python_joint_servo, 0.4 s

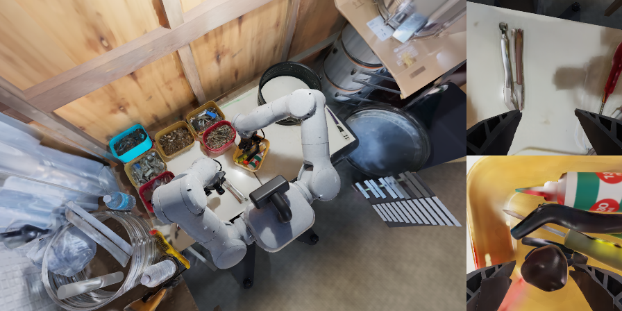R joints -153 67 122 -102 -21 -42 33, 372 -165 61, -8 -14 -99, -39 91 -10, 64. L joints 119 84 -108 -131 -26 -21 -22, 235 121 134, -13 -2 -99, -18 98 0, 56. Camera 27 151 1258, 26 -16 -95, -53 -85 0
right.servo_j([-2.671, 1.170, 2.125, -1.786, -0.364, -0.730, 0.571])
right.gripper.move(0.064)
left.servo_j([2.080, 1.465, -1.881, -2.290, -0.451, -0.366, -0.387])
left.gripper.move(0.056)

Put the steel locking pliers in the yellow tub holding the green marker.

right.servo_j([-2.434, 1.072, 2.072, -1.904, -0.222, -0.735, 0.591])
right.gripper.move(0.063)
